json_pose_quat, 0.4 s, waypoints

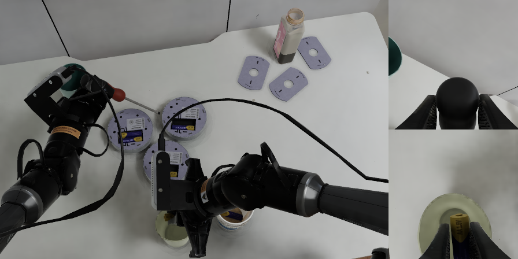R 177 22 160, 6 50 -87, 99 -14 -2, 13. L 437 138 210, 88 -26 -39, 5 -77 63, 29. Camera 7 18 941, 39 -7 -92, -19 -98 0
{"right": {"position": [0.177, 0.022, 0.160], "rotation": [0.176, -0.731, -0.632, -0.190], "gripper": 0.013}, "left": {"position": [0.437, 0.138, 0.210], "rotation": [0.276, 0.812, 0.192, 0.478], "gripper": 0.029}}

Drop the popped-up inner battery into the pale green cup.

{"right": {"position": [0.174, 0.024, 0.156], "rotation": [0.174, -0.731, -0.631, -0.194], "gripper": 0.000}, "left": {"gripper": 0.009}}
